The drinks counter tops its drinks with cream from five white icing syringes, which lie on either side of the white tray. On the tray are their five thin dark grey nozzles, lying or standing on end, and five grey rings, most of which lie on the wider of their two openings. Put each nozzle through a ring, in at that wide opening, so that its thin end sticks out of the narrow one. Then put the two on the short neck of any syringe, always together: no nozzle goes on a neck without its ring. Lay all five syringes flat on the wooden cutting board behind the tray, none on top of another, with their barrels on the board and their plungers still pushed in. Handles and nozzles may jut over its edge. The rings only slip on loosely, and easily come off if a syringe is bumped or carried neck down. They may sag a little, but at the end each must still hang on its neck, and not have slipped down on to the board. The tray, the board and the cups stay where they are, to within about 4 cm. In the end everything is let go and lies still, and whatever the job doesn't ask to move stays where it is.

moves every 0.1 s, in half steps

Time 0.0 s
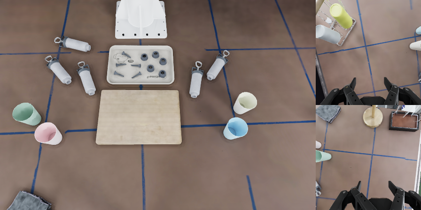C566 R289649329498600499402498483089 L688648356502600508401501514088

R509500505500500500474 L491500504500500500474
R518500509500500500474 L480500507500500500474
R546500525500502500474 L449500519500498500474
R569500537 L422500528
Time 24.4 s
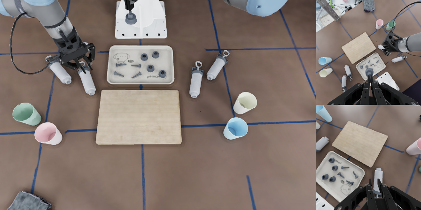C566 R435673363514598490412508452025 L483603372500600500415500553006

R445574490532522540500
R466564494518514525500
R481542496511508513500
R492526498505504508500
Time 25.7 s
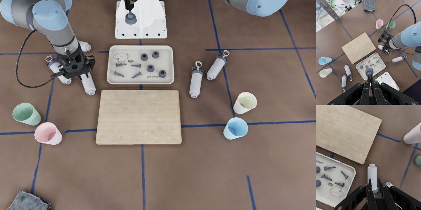C566 R429682362499600500408499460030 L483603372500600500415500553006

R503518499498500499538
R503548499498498499528
R501572498498498499512
R500594500
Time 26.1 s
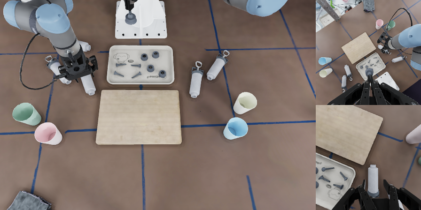C566 R430686362499600500409499459063 L483603372500600500415500553006

R498606499
R497594501
R498578499
R500550500
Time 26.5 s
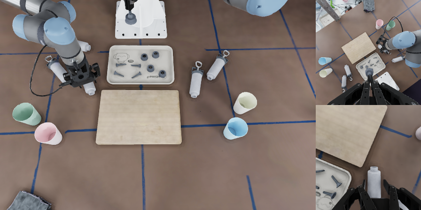C566 R429698362499600500409499459063 L483603372500600500415500553006

R500530500
R500516500
R500508500
R500504500
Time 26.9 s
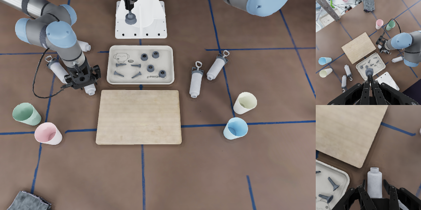C566 R429700362499600500409499459063 L483603372500600500415500553006

hold
hold
hold
hold
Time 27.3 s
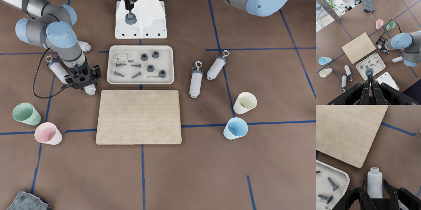C566 R430701362499600499409499459063 L483603372500600500415500553006

R500498500500500500460 L500506500
R500498500500500500460 L500510500
R500498500500500500460 L500510500
L500510500
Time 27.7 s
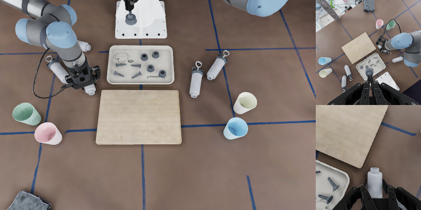C566 R429701362499600499409499459049 L483604371500600500415500553006

R500498500500500500460 L500508500
R500498500500500500460 L500506500
R500490500500500500460
R500482500500500500460
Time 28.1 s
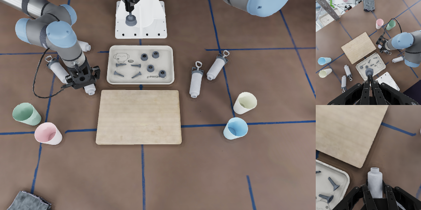C566 R430700362499600500409499459044 L483605371500600500415500553006

R498454499
R498430499
R504392498498498496490
R510362499495498492490
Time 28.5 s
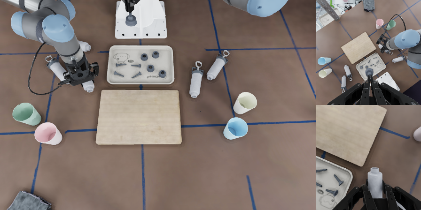C566 R430692362500600499409500459044 L483605371500600500415500553006

R532348501486490477490
R554342504475484464490
R582354507459474443490
R607364508445468428490
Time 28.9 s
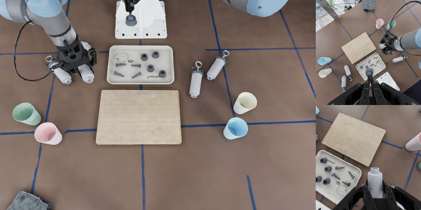C566 R436674362514599490412508453044 L483605372500600500415500553006

R627374513434462419490
R638378515426462414490
R641380517417464413490
R643380518412466413490
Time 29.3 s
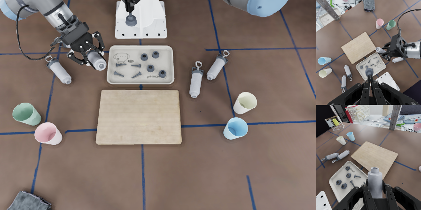C566 R453660363549581468427519435044 L483605372500600500415500553006

R639382518409470415490
R636382518406474416490
R624390518409480422490
R617396519413486427490
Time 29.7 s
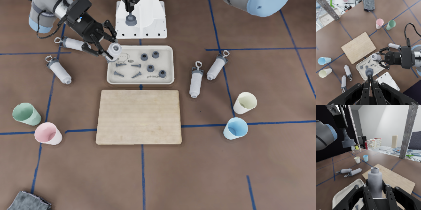C566 R470646365577542452442513419044 L483605372500600500415500553006

R597412516426492437490
R582426514436496448490
R561446511452498460490
R544462508464500471490
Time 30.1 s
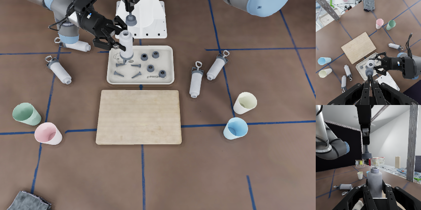C566 R481636367584508447447503415044 L483605372500600500415500553006

R529476506478500482490
R517488503487500490490
R509494501494500494490
R504498500
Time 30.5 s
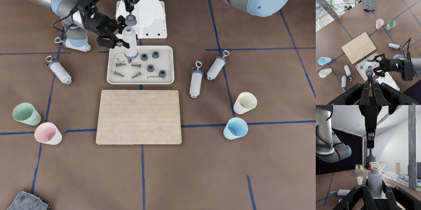C566 R483634367585500447447500415044 L483605372500600500415500553006

hold
hold
hold
hold
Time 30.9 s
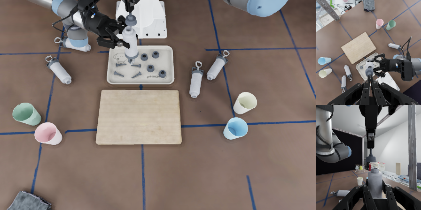C566 R484634367585499447447500415044 L483605371500600500415500553006

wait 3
L495508497
L491518492
L487528487
L485536486
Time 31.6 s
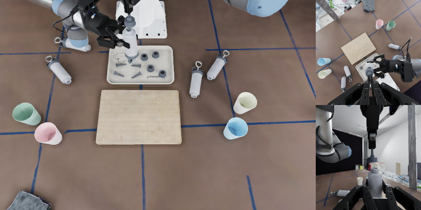C566 R484634367585499447447500415044 L482606371499600500415500553006

L488540488
L492540493
L492536493
L492532493
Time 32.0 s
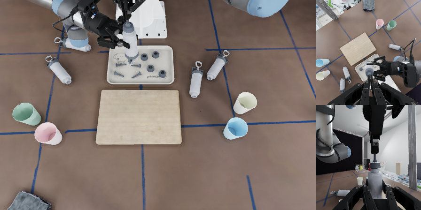C566 R484634367585499447447500415044 L481610369499600500415500553006

L500524493
L509518493
L512514503
L514510511
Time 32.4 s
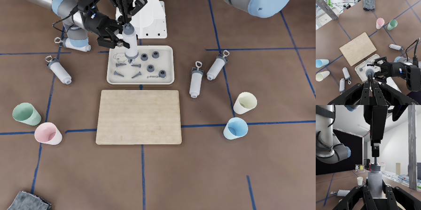C566 R484634367585499447447500415044 L481612369500600500415500553006

L505506515
L494504517
L488504509
L484504500
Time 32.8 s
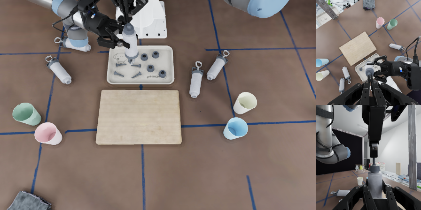C566 R484634367585499447447500415044 L481613370500600500415500553006

L489502491
L498504487
L505502491
L511500497
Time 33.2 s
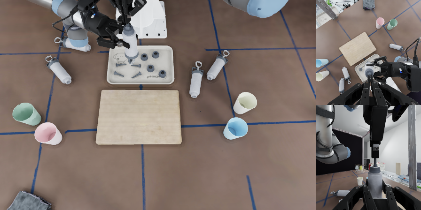C566 R484634367585499447447500415044 L481613369500600500415500553006

L506502501
L502502504
L501502503
L501504503
L501504503
L501504503
L501502503
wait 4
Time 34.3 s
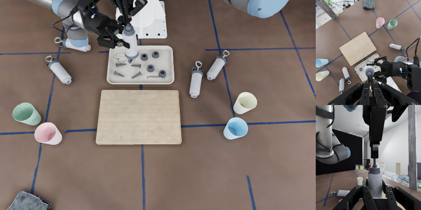C566 R484634367585499447447500415044 L481613369500600500415500553006

hold
L500500500500498500540
L500498500500498500540
L500490500500498500540
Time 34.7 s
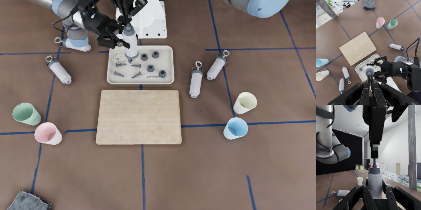C566 R484634367585499447447500415044 L481613369500600500415500553013

L500480500500500500540
L503456502500500500530
L505432503500500500515
R496506495503502502490 L526436518500500500505
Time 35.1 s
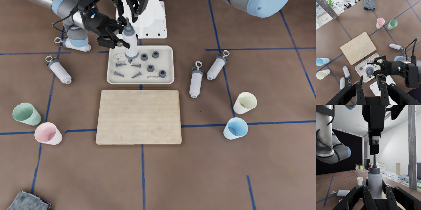C566 R484634367585499447447500415044 L482609370500600500415500553048

R493510489509502505490 L548444533500500500505
R481524473522506513490 L582468558
R472534457535510519490 L609488579
R457554435555518528490 L618530592
